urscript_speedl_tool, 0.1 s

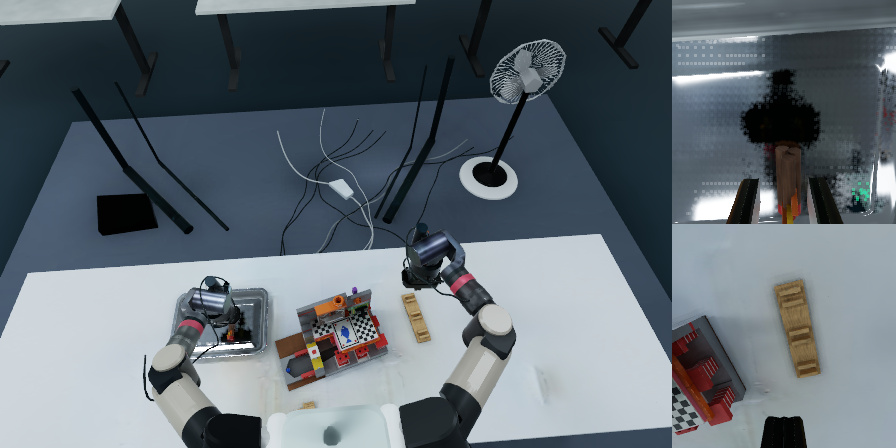R 251 1189 580, 0 100 -1, 100 0 0, 0. L -415 1365 537, -1 99 13, 100 1 2, 30. Camera 1426, -1 82 57, 100 2 0

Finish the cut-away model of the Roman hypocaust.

speedl(in_tool([0.000, 0.000, 0.000, 0.00, 0.00, 0.00]), a=5) # right
rq_move(255) # right
speedl(in_tool([0.004, 0.009, 0.042, 0.00, 0.00, 0.00]), a=5) # left
rq_move(50) # left
